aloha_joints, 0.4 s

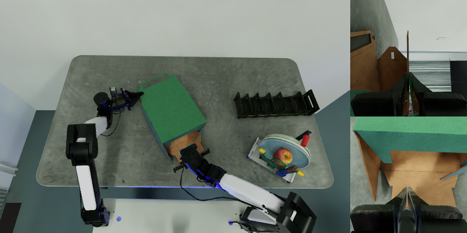R joints 53 82 44 -10 16 16, 266 -40 79, 59 34 -74, 50 -87 0, 0. L joints 3 134 80 54 65 -89, 543 174 123, 47 -88 -1, 1 0 100, 3. Camera 15 13 959, 44 -1 -90, 2 -100 2
[0.046, 2.332, 1.391, 0.946, 1.129, -1.551, 0.03, 0.923, 1.430, 0.762, -0.169, 0.273, 0.282, 0.00]

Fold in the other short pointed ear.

[0.046, 2.332, 1.391, 0.946, 1.130, -1.551, 0.00, 1.089, 1.508, 0.878, -0.238, 0.419, 0.429, 0.00]
